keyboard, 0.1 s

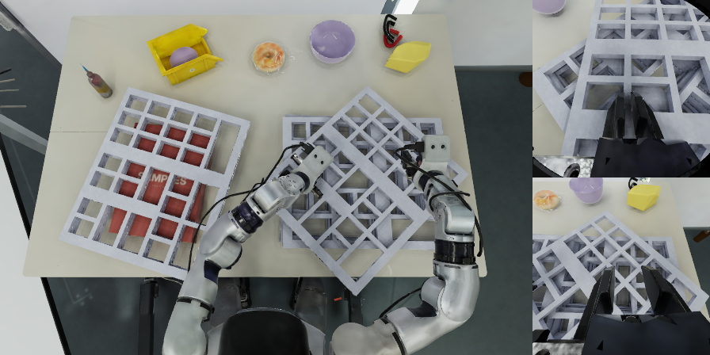R 331 723 253, -1 63 78, 100 0 2, 34. L 129 802 243, 55 66 52, 69 0 -73, 8. Camera 880, -1 97 26, 100 1 0

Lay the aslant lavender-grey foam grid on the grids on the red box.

L> a9 r8 w4 x8
